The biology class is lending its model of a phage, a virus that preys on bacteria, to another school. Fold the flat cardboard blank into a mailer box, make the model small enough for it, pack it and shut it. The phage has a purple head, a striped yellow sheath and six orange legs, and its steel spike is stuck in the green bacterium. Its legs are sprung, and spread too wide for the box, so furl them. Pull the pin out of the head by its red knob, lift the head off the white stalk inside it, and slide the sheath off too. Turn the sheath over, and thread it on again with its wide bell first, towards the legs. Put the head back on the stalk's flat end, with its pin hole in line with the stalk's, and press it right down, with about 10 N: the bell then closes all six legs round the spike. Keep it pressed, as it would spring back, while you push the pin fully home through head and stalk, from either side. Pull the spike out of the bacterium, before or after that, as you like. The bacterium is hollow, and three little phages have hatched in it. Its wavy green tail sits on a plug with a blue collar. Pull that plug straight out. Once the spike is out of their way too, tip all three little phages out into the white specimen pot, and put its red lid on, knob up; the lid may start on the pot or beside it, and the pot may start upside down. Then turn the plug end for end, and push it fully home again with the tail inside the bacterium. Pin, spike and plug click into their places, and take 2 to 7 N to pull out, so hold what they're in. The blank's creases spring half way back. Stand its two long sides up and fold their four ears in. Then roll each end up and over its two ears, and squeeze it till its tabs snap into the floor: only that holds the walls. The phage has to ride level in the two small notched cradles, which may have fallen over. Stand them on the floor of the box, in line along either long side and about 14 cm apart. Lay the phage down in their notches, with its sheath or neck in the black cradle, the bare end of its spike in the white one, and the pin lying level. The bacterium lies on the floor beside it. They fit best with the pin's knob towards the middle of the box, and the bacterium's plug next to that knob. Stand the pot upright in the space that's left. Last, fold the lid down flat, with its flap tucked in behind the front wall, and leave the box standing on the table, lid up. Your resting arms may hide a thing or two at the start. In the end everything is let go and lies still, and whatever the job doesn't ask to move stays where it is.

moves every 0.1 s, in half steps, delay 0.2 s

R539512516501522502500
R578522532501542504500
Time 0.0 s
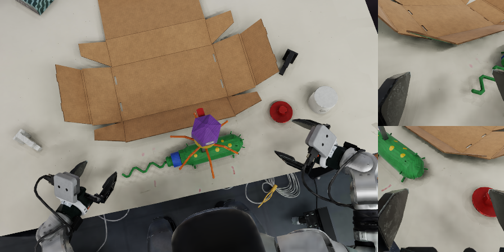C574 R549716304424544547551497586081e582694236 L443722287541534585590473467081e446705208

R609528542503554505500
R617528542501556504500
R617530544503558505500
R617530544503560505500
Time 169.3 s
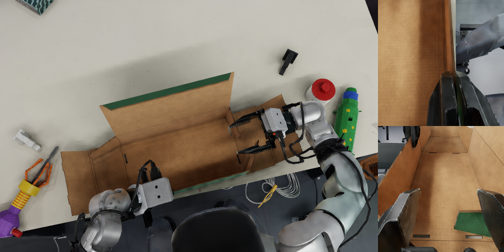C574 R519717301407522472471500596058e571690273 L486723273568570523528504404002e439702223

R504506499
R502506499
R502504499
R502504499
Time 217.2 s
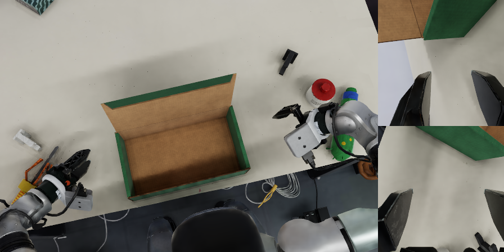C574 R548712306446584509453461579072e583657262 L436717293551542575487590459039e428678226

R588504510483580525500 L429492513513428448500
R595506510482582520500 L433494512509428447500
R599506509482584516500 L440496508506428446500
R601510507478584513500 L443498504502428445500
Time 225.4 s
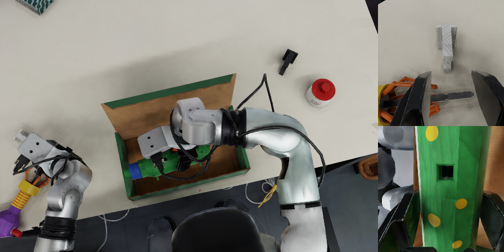C574 R488711288484594471468523592052e532659289 L405721295432559543555502584039e433692231

hold
hold
hold
hold
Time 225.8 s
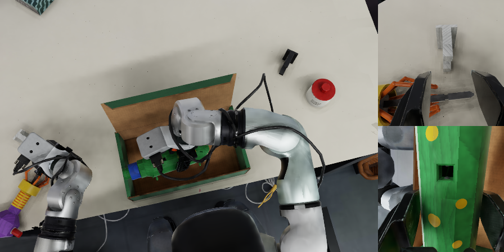C574 R487711288484595471467522592052e532660289 L405721295432560543555502584039e433692231

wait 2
R500530500500498498490
R500560500501498496490
R502574499501498494490
R503568503
R503558505
R503552503
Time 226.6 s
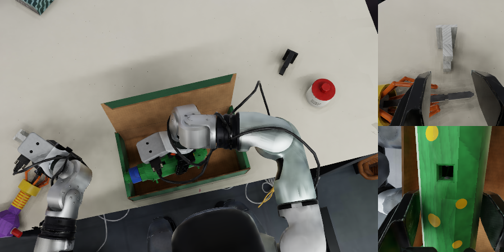C574 R487719287486595471466523591052e531665289 L405721295432560543555502584039e433692231

R507546504
R507538504
R508530502
R502524499
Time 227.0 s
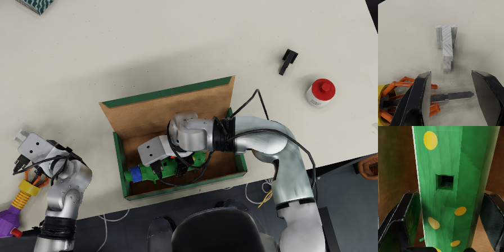C574 R487727288486595472466522591052e530669289 L405721295432560543555502584039e433692231

R504524499
R503522497
R505522497
R503520497
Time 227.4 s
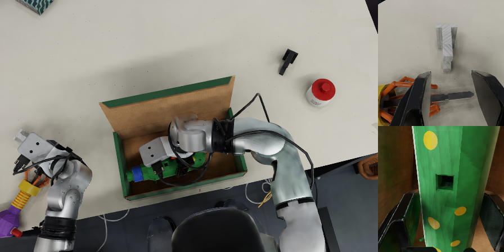C574 R487731288486595473466521592052e530672289 L405721295432560543555502584039e433692231

R505514497499500498514
R505510497499500498506
R505510495
R506508493
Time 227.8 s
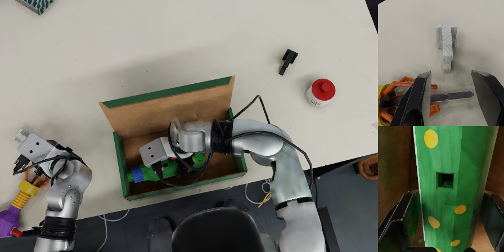C574 R486732288486595473466521592056e529673289 L405721295432560543555502584039e433692231

R506508493
R505506497
R503504497
hold
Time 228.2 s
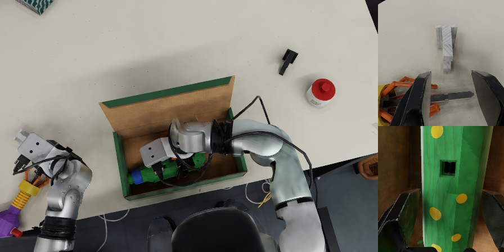C574 R487733288486595472467522592058e529673289 L405721295432560543555502584039e433692231

hold
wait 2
R500484500
R502468500
R501452502
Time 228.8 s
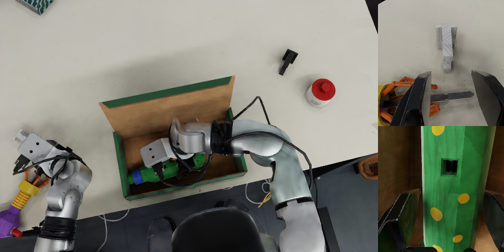C574 R487733288487595472467522592058e529673289 L405721295432560543555502584039e433692231

R500444502
R500432500
R502422500
R543438511496520517523
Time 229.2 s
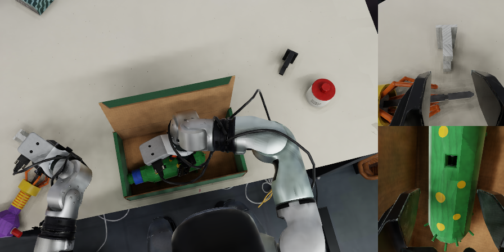C574 R488726289488596473466521592058e532669289 L405721295432560543555502584039e433692231

R583458523494542532523
R608472530494552540513
R597468523498546541500
R597468533499546537500
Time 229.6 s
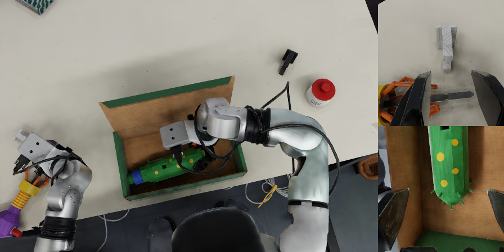C574 R499718293473593475482521596079e547665289 L405721295432560543555502584039e433692231

R593470534499542535500
R596470543498542531500e590494424
R596474543497542528500e566490428
R603474557500544523500
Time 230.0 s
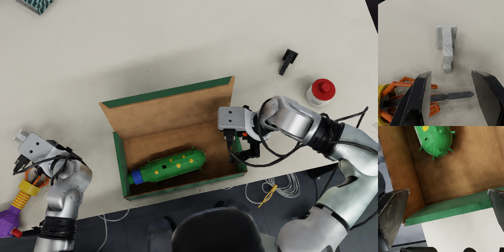C574 R520715299451586485509523597080e572666279 L405721295432560543555502584039e433692231

R605472566503544519500
R605478564498544514500
R612484564498546510500
R618492565498550501500
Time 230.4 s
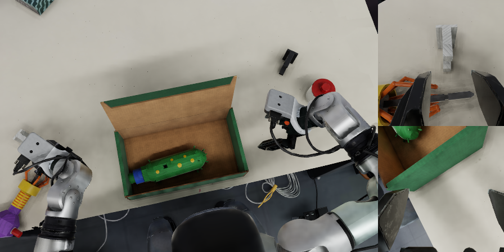C574 R538713306439579497532528591080e580664269 L405721295432560543555502584039e433692231

R626500563495552495500
R628508566495558486500
R628512566495562480500
R617520559499570471500
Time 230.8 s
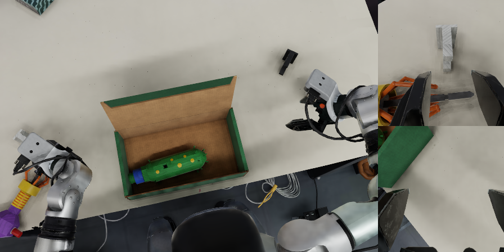C574 R557712318439578513555531578080e580665269 L405721295432560543555502584039e433692231

R609528550503576464500
R577524532506564467500
R540516521511552474500
R518510511509536482500
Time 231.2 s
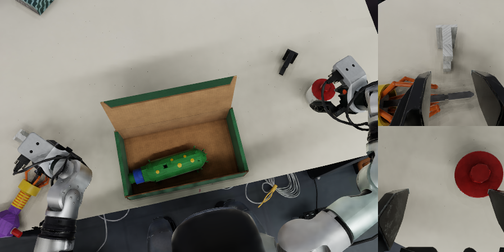C574 R575716328463587534585517549080e578667273 L405721295432560543555502584039e433692231

R510500511510528486500e510512486
R508496510508520492500e506512491
R507496506506514493500
R506488508507508496500
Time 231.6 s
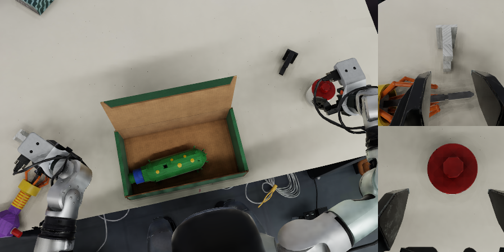C574 R578720330482589543595504531080e580668271 L405721295432560543555502584039e433692231

R501494502
R502496500
R504494501
R504496501
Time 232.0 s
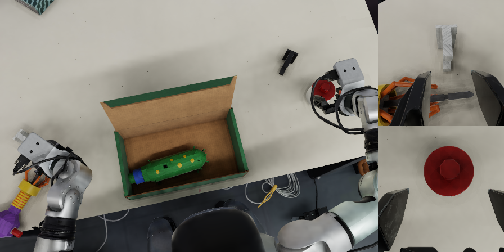C574 R578720330486588546596501527080e580669270 L405721295432560543555502584039e433692231

R504496499
R504496499
hold
hold
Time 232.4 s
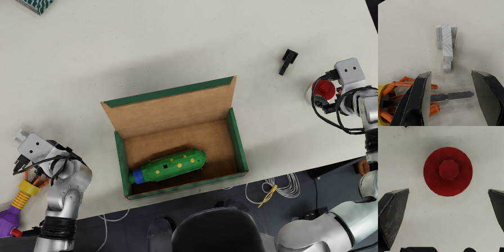C574 R579719330486588546597501526080e580669270 L405721295432560543555502584039e433692231

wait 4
R496524516
R493550529
R500558533
R508554525498502493500
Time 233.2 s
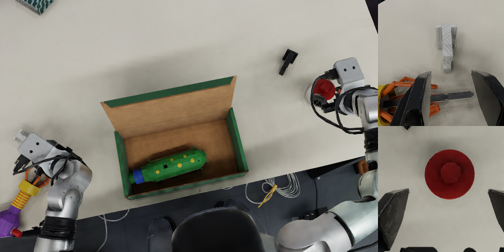C574 R577721332485587547596503526080e579670271 L405721295432560543555502584039e433692231

R511536515498502493500
R508526508498502493500
R505514503499500496460
R500508502499498498460
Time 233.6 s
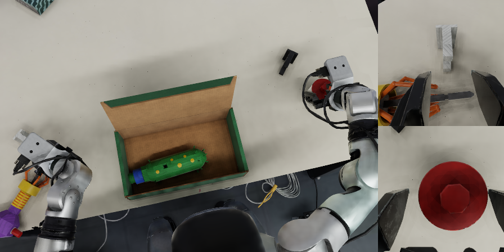C574 R577729337486587547597502525080e574675276 L405721295432560543555502584039e433692231

R498504501499498498460
R498504500499498498460
R498504500499498498460
R496504499499498498460
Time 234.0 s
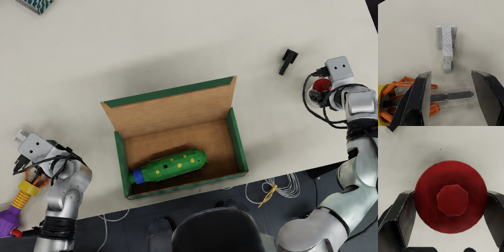C574 R577730337487587547597502524059e574676276 L405721295432560543555502584039e433692231

R499468498
R499434498
R479426486498470500490
R459442473498442501490
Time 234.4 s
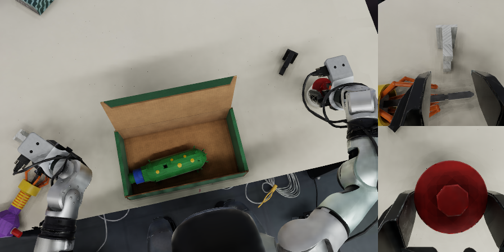C574 R577727337487588547597500525059e574675276 L405721295432560543555502584039e433692231

R434458452498428500490
R410460442500428500490
R393464434500436502490
R383464433500440506490
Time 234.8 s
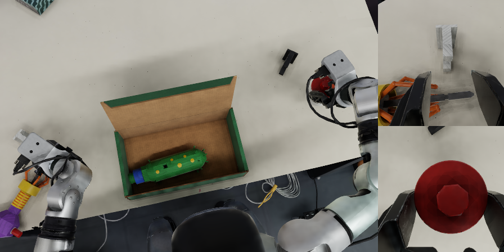C574 R571716332475588540585500553059e578668273 L405721295432560543555502584039e433692231

R383466433500446506490
R388468430501450504490
R390472431501452504490
R394470432501452502490e496506507
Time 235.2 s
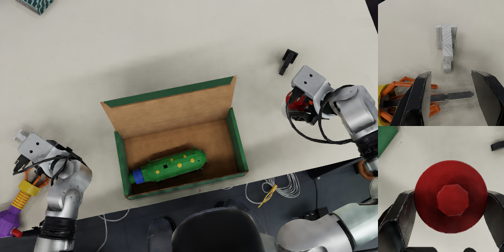C574 R553711320462588528561501579059e581663268 L405721295432560543555502584039e433692231

R394474430501450502490e491516520
R395474432503448503490
R401482434504444501490
R402488432502438500490
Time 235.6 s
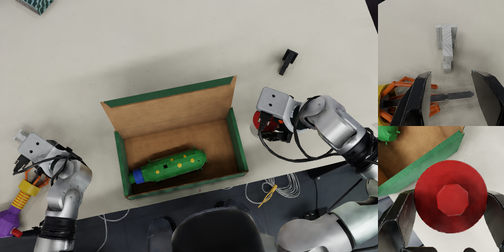C574 R534707308454587514534503594059e580664270 L405721295432560543555502584039e433692231

R432502450500444498490
R461512467500452498490
R479514484500464498490
R480508489502470500490
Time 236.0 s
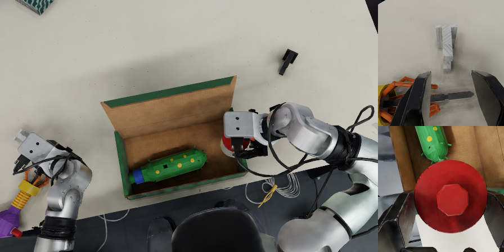C574 R518705297451587497498502600059e575666276 L405721295432560543555502584039e433692231

R485504494502480500490
R488502497501486502490
R494498500501492502490
R495496503
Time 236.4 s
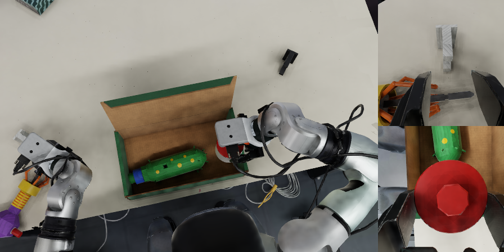C574 R516708295453588489481502598059e573667278 L405721295432560543555502584039e433692231

R495496503
R497496505
R497496503
R497496503
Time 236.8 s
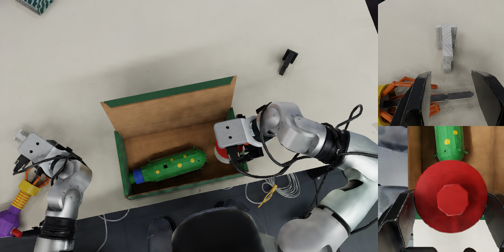C574 R515708295453587488479502598059e573667278 L405721295432560543555502584039e433692231

R498496501
R498498501
hold
hold
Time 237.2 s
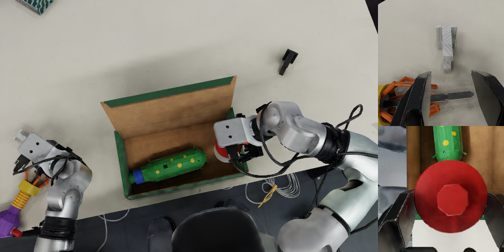C574 R515707295452587488479502598059e572667279 L405721295432560543555502584039e433692231

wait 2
R500530502498502500490
R500558502
R502570500496504499490
R502564500
R502554500
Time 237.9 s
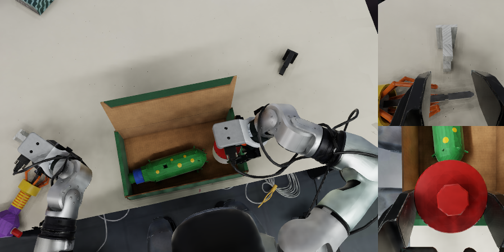C574 R515713295452587487480503598059e572670279 L405721295432560543555502584039e433692231

R502546499
R502538499
R501532496
R501526496
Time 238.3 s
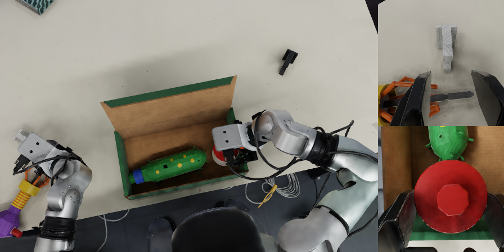C574 R515722296452587488481503598059e572674278 L405721295432560543555502584039e433692231

R501522496
R501522496
R503522495
R503522495
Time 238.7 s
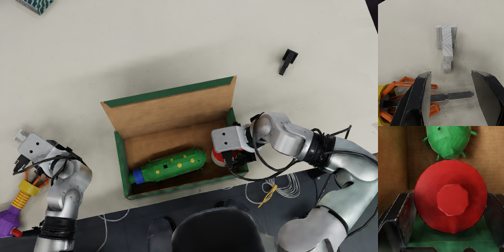C574 R515726296452587488481503598059e572677278 L405721295432560543555502584039e433692231

R505520495
R506514493497500497514
R506510493497500497507
R506508493497500497505
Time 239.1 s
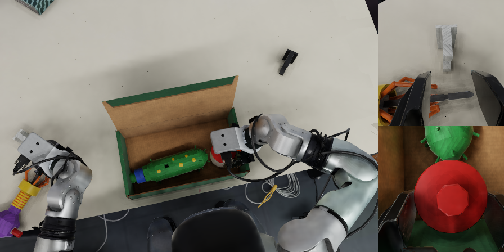C574 R514728296451587488481502598059e572678278 L405721295432560543555502584039e433692231

R505508495
R506508493
R505506495
R505504495
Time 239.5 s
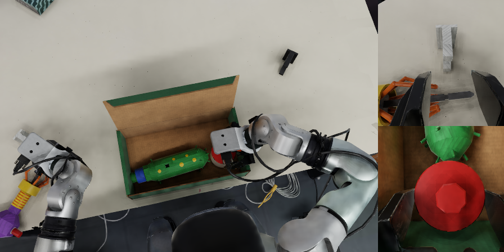C574 R514729296451587488480502598066e572678278 L405721295432560543555502584039e433692231

R503504497
hold
hold
hold
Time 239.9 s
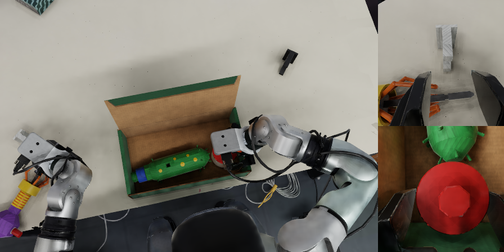C574 R515729295452587488481503598066e572678278 L405721295432560543555502584039e433692231

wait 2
R502484500 L476516514500504500500
R502468500 L451532529
R502450500 L443538529
R496440499 L453540523
R496428499 L467530514
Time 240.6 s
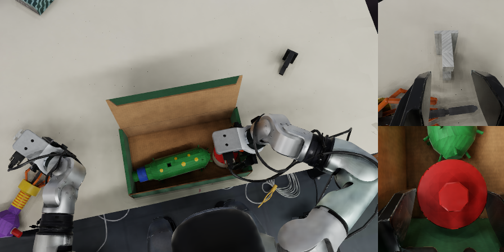C574 R516727296454588488481503598066e572676278 L401724298433559545556500583039e433691233

R498420500 L479520509
R513426524504526507500 L490508506500502502460
R527440546510554511500 L497504505500502500460
R539452566515574514475 L500500506500502500475
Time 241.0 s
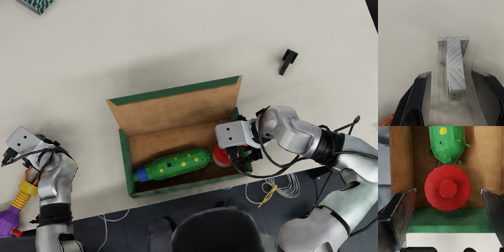C574 R517716297453588490483503599066e574671277 L395728301433560544556502583032e434692237

R540454570516576517475 L501500504500500500489
R542458577516576517486 L503500505500502500489
R545462582517578515500e507524489 L503498505500502500489
R549470583517580515500e500538498 L503500503
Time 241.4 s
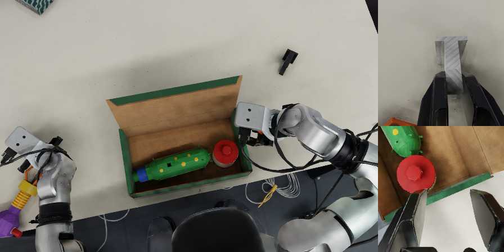C574 R525709307451585517525495597042e578668272 L395729301433560544556501583012e434692237

R552476581517578515500
R555480582519578515500 L502462500501504502490
R552488579519580515500 L502426499501506502490
R551498575517580515500 L513422491507534512490
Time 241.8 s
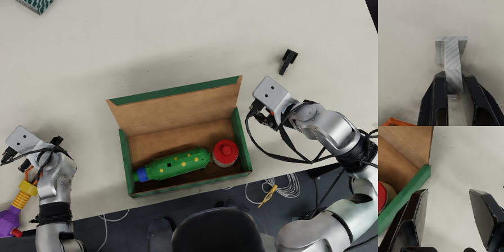C574 R535707321462579548568489573041e578674272 L395728301433560544557502582012e434691237

R550504571517580515500e479540509 L523444483511560523490
R549512568517582515500e475542508 L544458480515578531490
R546520563517582515500 L558450490521582532490
R540530554517580515500 L574442494527580532490e499458421
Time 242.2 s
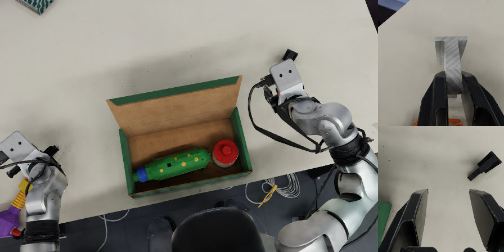C574 R544708333486571569594488532041e575683273 L396720297440554559573508568012e430685227

R539536549518580511500 L582432496532580535490e506464436
R532532537517570506500 L603432493534580536490
R526526527516558504500 L615426494538578538490
R515514520514542503500 L631434496536572538490
